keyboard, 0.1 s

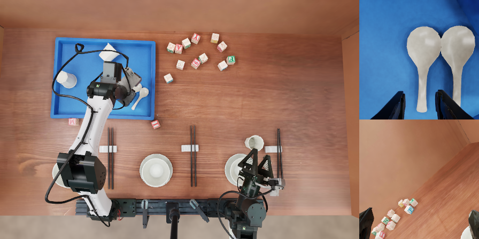R 304 739 -67, 35 -1 94, 73 63 -26, 91. L -192 885 185, 12 97 19, 79 2 -61, 27. Camera 940, 3 100 8, 100 -3 0

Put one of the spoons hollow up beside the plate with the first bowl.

L> f5
